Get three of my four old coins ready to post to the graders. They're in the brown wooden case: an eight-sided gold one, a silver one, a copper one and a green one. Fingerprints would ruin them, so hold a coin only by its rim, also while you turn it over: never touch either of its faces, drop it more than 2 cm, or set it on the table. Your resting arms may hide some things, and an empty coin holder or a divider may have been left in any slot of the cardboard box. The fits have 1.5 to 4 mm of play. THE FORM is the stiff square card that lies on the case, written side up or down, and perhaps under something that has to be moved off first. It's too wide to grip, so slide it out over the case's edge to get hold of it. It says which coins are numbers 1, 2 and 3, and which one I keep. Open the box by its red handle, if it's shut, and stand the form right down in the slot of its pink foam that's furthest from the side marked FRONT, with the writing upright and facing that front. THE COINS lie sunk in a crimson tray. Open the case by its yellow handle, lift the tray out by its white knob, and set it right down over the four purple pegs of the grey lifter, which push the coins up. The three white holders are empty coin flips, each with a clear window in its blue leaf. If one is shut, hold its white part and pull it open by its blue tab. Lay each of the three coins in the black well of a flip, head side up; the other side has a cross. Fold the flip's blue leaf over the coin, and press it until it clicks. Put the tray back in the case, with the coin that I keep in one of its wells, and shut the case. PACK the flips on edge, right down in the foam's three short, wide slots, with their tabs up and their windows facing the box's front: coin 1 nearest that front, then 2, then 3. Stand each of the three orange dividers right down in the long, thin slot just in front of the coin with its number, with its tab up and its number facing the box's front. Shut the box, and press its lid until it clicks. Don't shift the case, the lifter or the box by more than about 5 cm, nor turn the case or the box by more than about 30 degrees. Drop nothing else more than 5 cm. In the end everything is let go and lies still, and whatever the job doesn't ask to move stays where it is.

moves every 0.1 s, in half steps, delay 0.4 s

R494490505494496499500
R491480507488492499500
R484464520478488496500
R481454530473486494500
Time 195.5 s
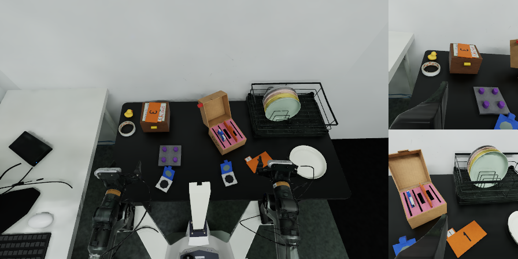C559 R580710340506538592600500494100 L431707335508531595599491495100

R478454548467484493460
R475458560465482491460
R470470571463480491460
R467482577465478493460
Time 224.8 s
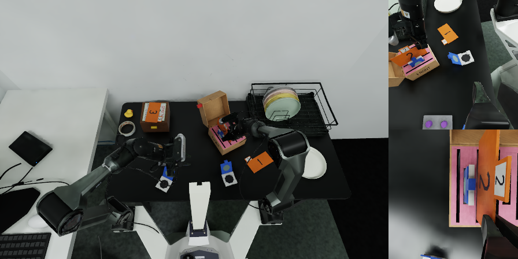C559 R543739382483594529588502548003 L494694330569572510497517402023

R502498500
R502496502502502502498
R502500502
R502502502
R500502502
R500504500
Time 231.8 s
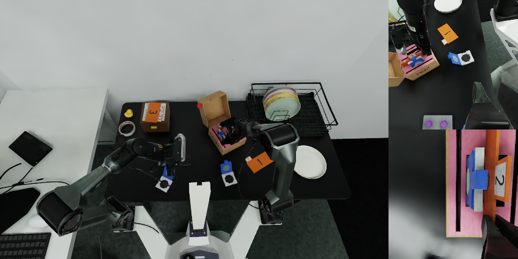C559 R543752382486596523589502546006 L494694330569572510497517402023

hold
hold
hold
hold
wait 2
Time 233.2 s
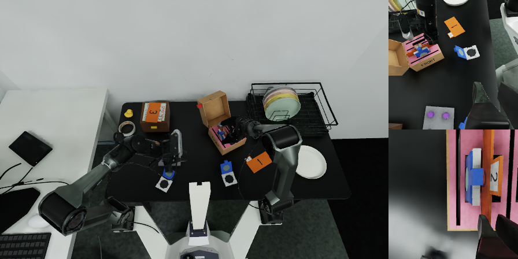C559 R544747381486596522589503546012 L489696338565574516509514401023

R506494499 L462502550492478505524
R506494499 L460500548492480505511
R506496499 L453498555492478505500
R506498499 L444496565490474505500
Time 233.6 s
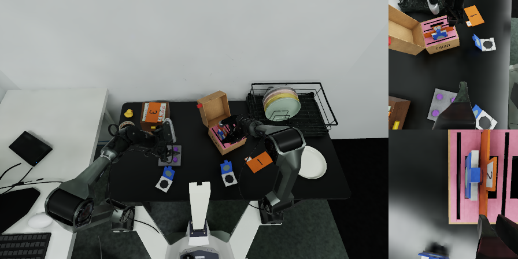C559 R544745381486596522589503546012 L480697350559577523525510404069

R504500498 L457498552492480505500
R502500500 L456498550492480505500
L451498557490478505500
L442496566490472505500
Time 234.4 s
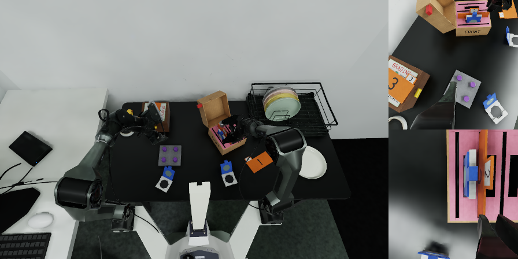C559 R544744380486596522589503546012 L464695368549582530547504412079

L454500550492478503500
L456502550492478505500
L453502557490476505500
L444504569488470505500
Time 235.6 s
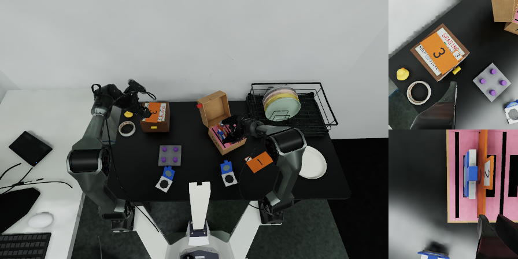C559 R544744380486596522589503546012 L442696394529589534577499436079

L481550560491466507500
L487546553491468507500
L498556548492470505500
L508564547492470505500
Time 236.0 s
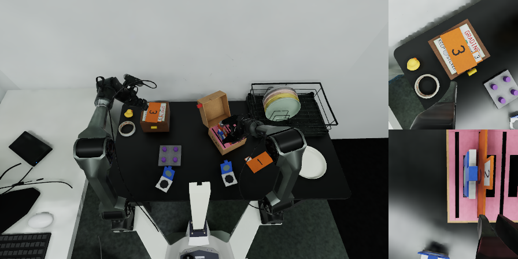C559 R544744380486596522589503546012 L435701404521592533587498451079

L513568549494472505500
L520570546496472504500
L522566540498476504500
L523556536498480504500
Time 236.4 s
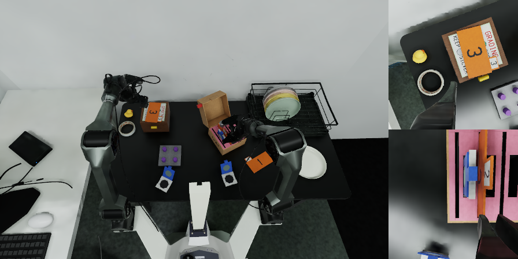C559 R544744380486596523589503546012 L433711411512595529595498468079

L521546532500484504500
L516528525502488504500
L516522521504492504500
L514520519504494502500
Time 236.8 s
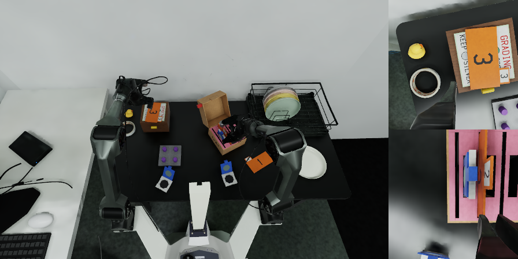C559 R544744380486596523589503546012 L436723416506597525598499482079

L514518519504494502500
L514518517504494502500
L514516517504496502500
L514514517504496502500
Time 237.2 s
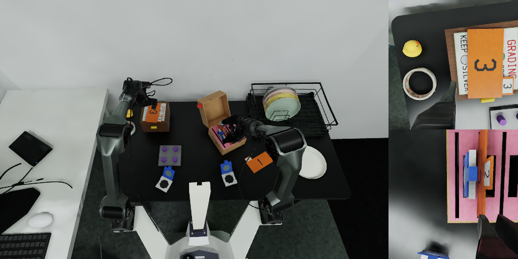C559 R544744380486596523589503546012 L438728418503597524599500487079

L514514517
L513512515504496502500
L511506515
L509502513
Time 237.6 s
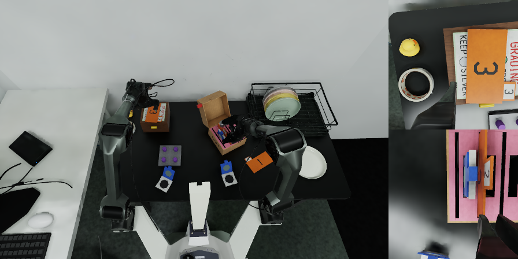C559 R544744380486596523589503546012 L439732419502597523600501490079

L507498513
L505500512
L507500511
L507500511
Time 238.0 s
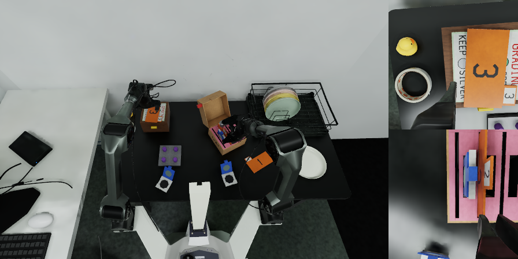C559 R544744380486596523589503546012 L440733419501597523600501492079

L505498510
L503498506
hold
hold
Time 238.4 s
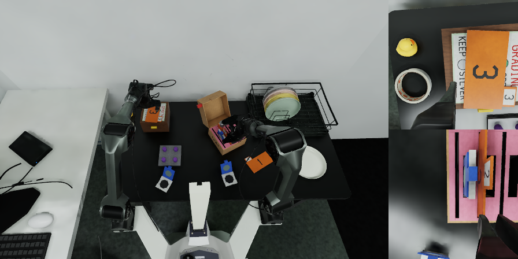C559 R544744380486596523589503546012 L440733420501597524600501492079

hold
hold
L504510500
L508518499498502500500
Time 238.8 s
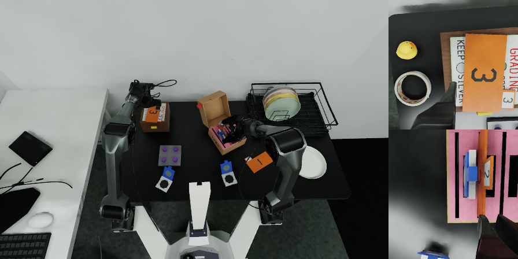C559 R544744380486596523589503546012 L441733421500597525600502492079

L510530499
L508536499496502500500
L506528499
L502526500
L500522502
L500520504
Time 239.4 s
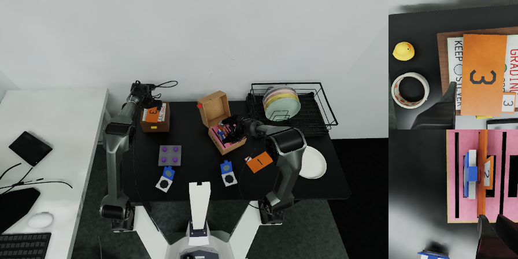C559 R544744380486596523589503546012 L442736421501597525600502491079

L500518502
L500516502
L500514504
L500512504
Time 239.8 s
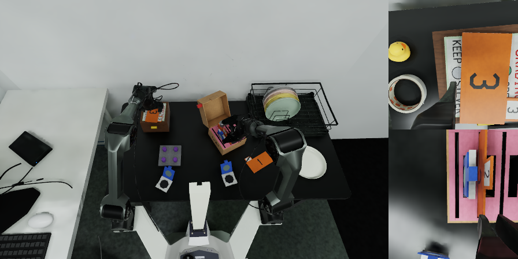C559 R544744380486596523589503546012 L442740421501597524600502491079

L498510502
L500508502
L500504502
hold
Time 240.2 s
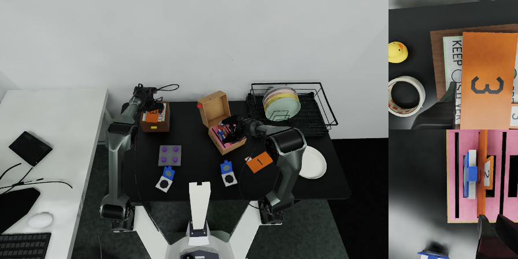C559 R544744380486596523589503546012 L442743422501597523600502491079

L500502500500500500494
L498502498500500500494
L500502498498500500488
L500502498498500500488
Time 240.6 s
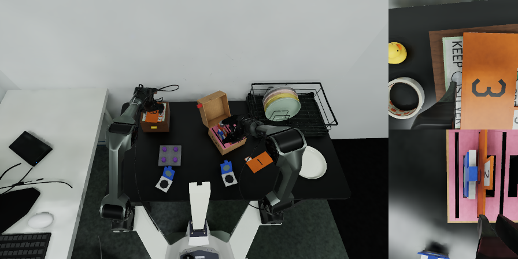C559 R544744380486596523589503546012 L442744422501597524600502491079

L498502498498500500488
L498502496498500500488
L498502496498500500494
L500502496498500500494
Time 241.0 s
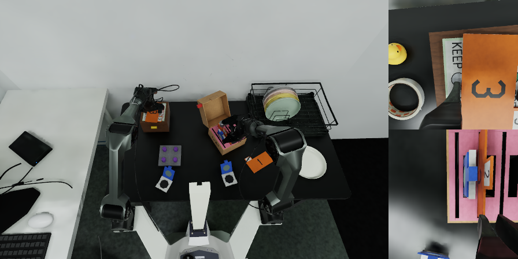C559 R544744380486596523589503546012 L443744423501597524600501491066

L498502496498500500494
L498502496498500500504
hold
hold
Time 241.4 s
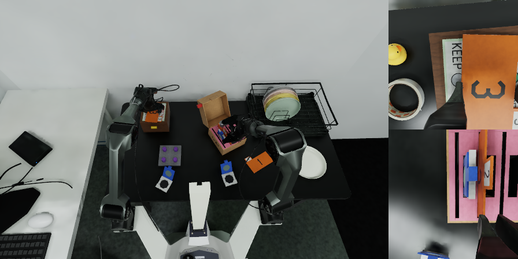C559 R544744380486596523589503546012 L443744423501597524600501491066

R486480503499502508500 L498484498
R470460507498506518500 L500470498
R455442510494506527510 L500460500
R445432509491508533510 L500452504
R448438505491506531506 L501450508506502499500
R438430506489506535500 L491434509507500493500
R428420507490506541500 L480422506509496489500
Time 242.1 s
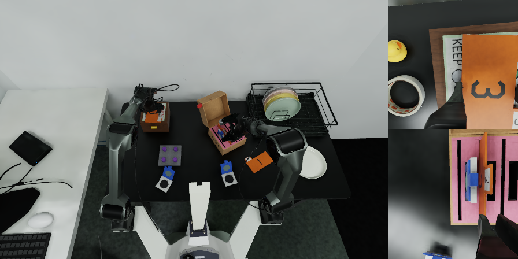C559 R541740382479595523590509544016 L442743421500598521600502491066

R419412509488506547500 L476396500510494483500
R417410510488508549500 L476378496512492477500
R417412512488508549500 L503378488513492469500
R419414511488508549500 L530384479515490463500
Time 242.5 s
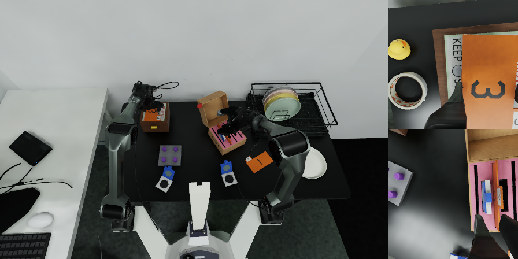C559 R531729385463591520588527539021 L441736421502598521600500491066

R424424509488506545500 L560414472513490463500
R432436504490504539500 L578444471511492467500
R440448503489502535500 L580462477511492469500
R440454501489502533500 L586472478511492471500
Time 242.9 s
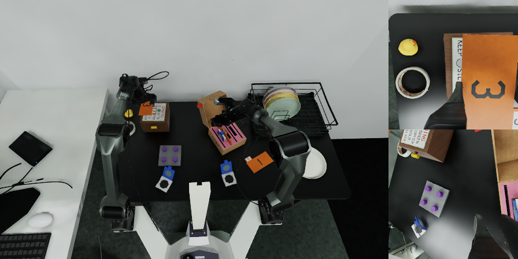C559 R518714388442579520580551532021 L439719419514595526599486497066

R438454502489502533500 L591476480511490471500
R438456502491502533500 L589478480512490473500
R440466501491500529500 L587478482512490473500
R446476499492498523500 L577476483512490475500
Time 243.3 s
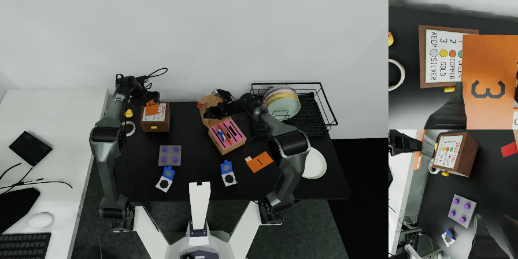C559 R510704391428566521570567525021 L451713413528591529596470500066

R452484498494498519500 L567474488512490477500
R460488498495498514500 L555474491510490481500
R468490497497496512500 L540476496511492485500
R474496498499496508500 L532476499509492487500
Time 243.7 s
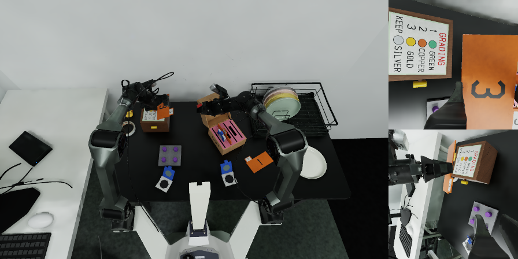C559 R502699394420556521560578520021 L464713408539586532591458502066

R476500498501496506500 L526476500509494487500
R478502498 L524476500509494489500
R480502498 L522476500507494489500
R480502498 L522476500507496491500
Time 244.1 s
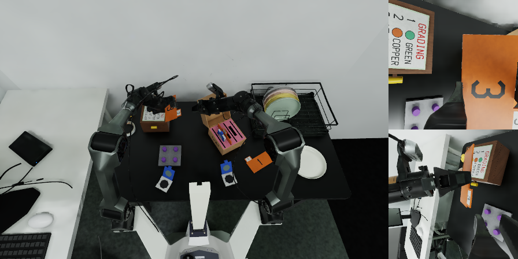C559 R498697394417552520555581519021 L471712405544583535587452504066

R480502498 L522476498507496491500
R480502500 L522476498507494491500
R484502499 L516478501507494491500
R488500497 L511480505507496493500
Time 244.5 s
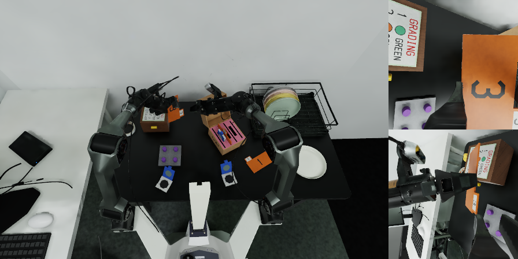C559 R496698394416551520554582519021 L474711404547581536585448506066

R490498497 L505482508508496495500
R489498495 L505482508508496497500
R489498495 L503484506508496497500
R492498497 L505484506506498497500
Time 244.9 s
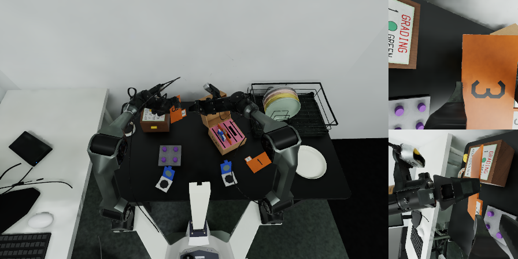C559 R495699395417551520555581519021 L477710403549579537584446506066

R494500497 L503486506
L502490504
L502492504
L502492504
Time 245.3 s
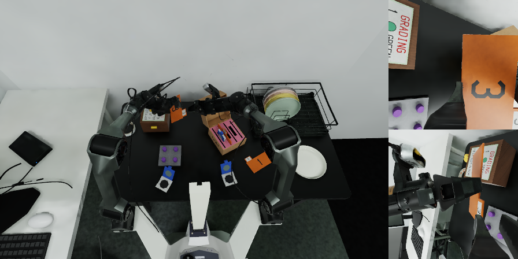C559 R494699394416551520554582520021 L477709403549578539583445506066

L502496502
hold
hold
hold
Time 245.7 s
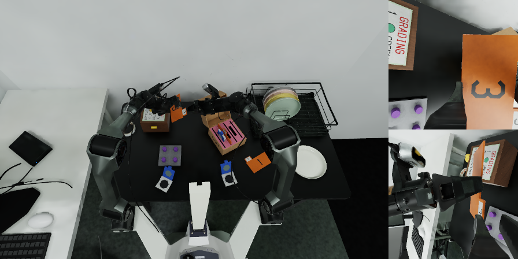C559 R494699394416550520554582520021 L477708403549578540583445506066

hold
R492506499498500502500
R484512497
R478514500
R478516502
R481514508
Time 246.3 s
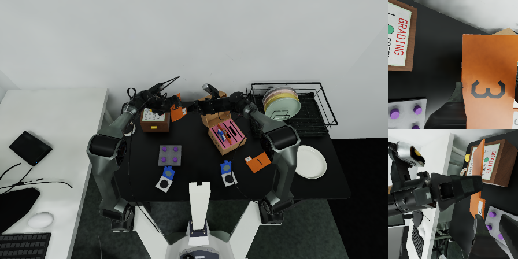C559 R493699394416550520553582520021 L477708404549577540583444506066

R487508511500504500500
R489504511
R489504511
R487504511
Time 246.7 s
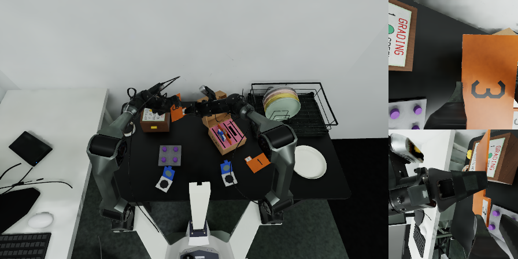C559 R489702393415550517552583519021 L477708404549577540583444506066

R489504511
R493502511
R497500510
R499498510
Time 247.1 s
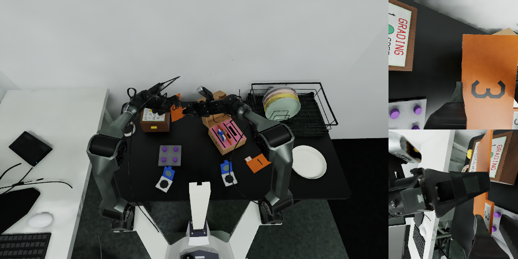C559 R487703394415550517552583519021 L477708404549577540583444506066

R501498510502504500479
R501498508502504500479
R503498508502504500491
R501498506
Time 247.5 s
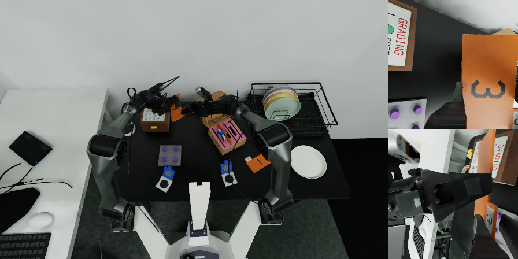C559 R486704394415550517552583519021 L477708404549577540583444506066

R500498504
hold
hold
hold
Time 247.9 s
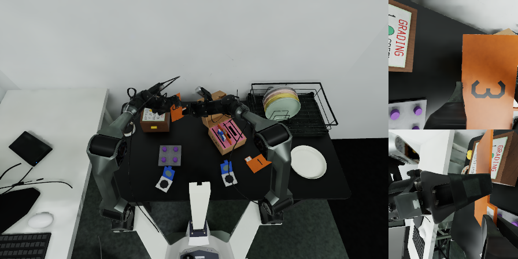C559 R486704394415550518553583519003 L477708404549577541583445505066

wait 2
L500500498500500500515
L500500498500500500515
L500500498500500500510
hold
R499498494
R500498496
R499498494
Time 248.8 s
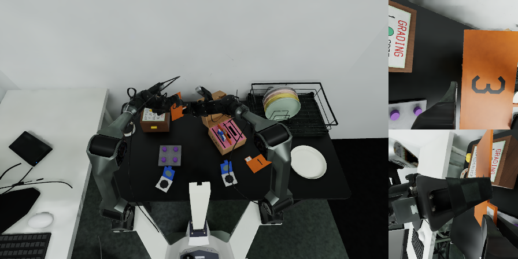C559 R486704396416550521553583518003 L477707404549577541583444505079

R500500496
hold
hold
hold
hold
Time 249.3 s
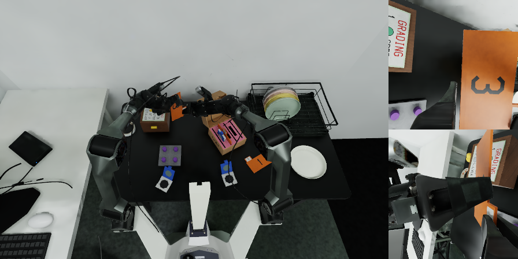C559 R486704395415549520553583519003 L477707404549577541583444505079

hold
R522482498503498492498 L488488495
R544466496507496483498 L477476490
R568460494508496473498 L472468484
R586462498511496467498 L470468483498498500500
R578474499509498471498 L475476486
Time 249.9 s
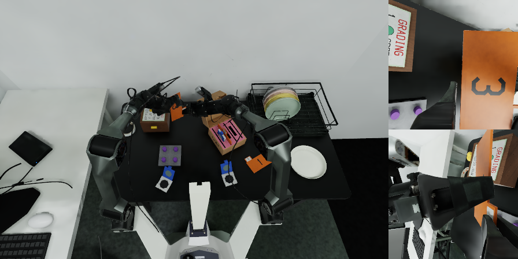C559 R486703394416550519553582519003 L477707403549577541583444505079

R582492499509498469498 L481490492
R586506496509498467498 L488500495
R578510499507498471498 L490504499
R582518499509498469498 L490504499
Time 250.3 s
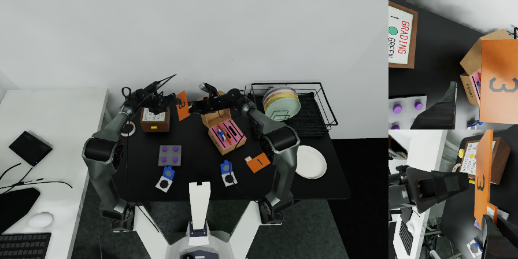C559 R497697393424562518564572527003 L474701401550576541582443505079

R586526496509496467498 L492504501
R578526497509496469498 L492502501
R582528497509496469498 L492502501
R586530494511496467498 L494502501
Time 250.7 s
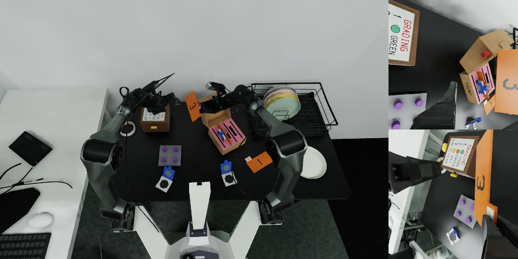C559 R508698391434573518574559533003 L474701400550576541582443506079

R580528497509496471498
R580532497511496469498
R582536499511496469498
R580536499511496471498
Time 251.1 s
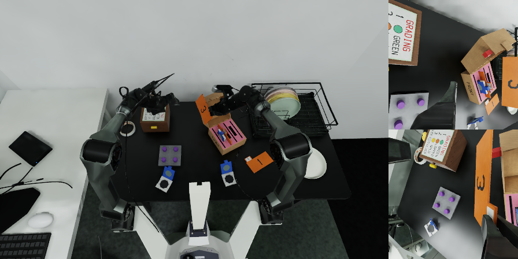C559 R521702390447582520582543538003 L473701400549577540583444506079

R579544503513496471498
R575550505514498473498
R575556507514498473498
R569564508512498475498
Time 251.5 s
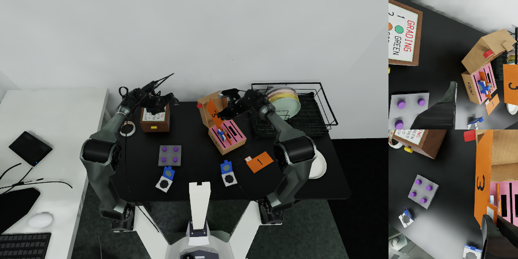C559 R533708388461589521586528543003 L473701400549577540583444506079

R559564507512496479498
R549560508510498483498
R535546507509498487498
R525542508505500491498
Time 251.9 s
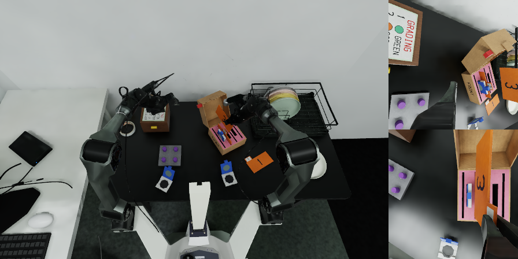C559 R544717387473593524587513547003 L473701400549577540583444506079

R517540509503502494498
R515542507
R515538507
R512532505504502498498
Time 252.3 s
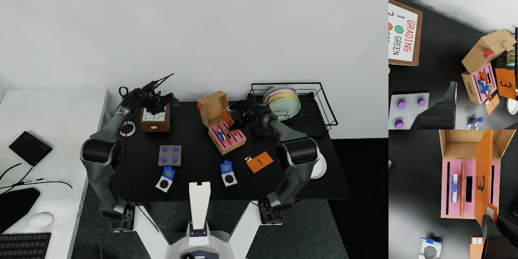C559 R549724386479594527587505550003 L472701400549577540583444506079

R511526505
R509526505
R507526505
R505526506
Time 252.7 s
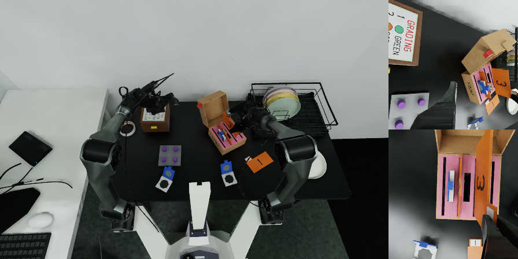C559 R550729387481594527587503550003 L472701400549577540583444506079

R505522506
R504516504
R504512504
R504510504
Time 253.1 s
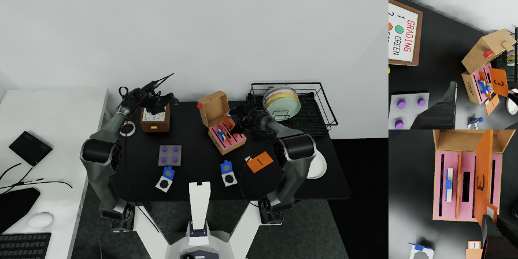C559 R550732387482594528586501551003 L472701400549577540583444506079

R504510504
R504510504
R504506502
R504504502
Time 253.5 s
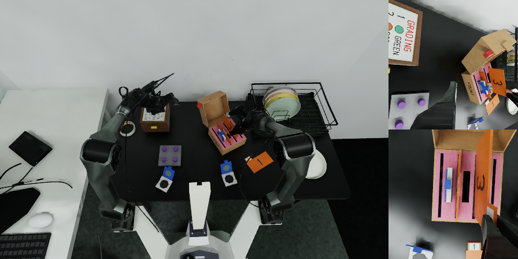C559 R550733387482594528586501551003 L472701400549577540583444506079

hold
hold
hold
hold
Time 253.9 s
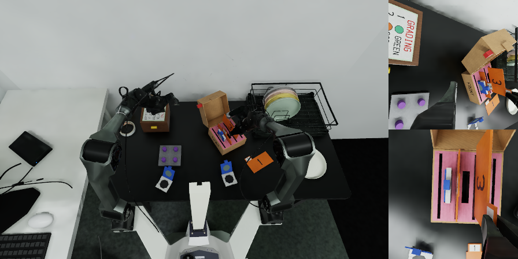C559 R551734387482594529587501550003 L472701400549577540583444506079

R500502498
R502506498498502500498
R502512496496504500498
R502514496496504500498
R500516496
R500516498
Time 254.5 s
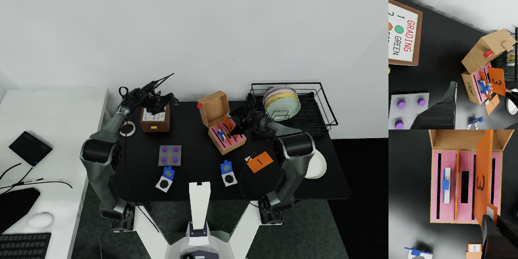C559 R551734387482594529587502549003 L472701400549577540583444506079

R500512500
R498510500
R498510500
R498506500
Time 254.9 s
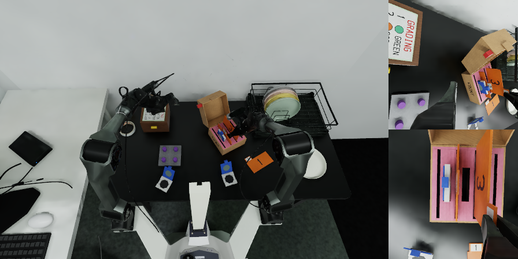C559 R551737386483595527588502548003 L472701400549577540583444506079

hold
hold
hold
R500500498500500500498
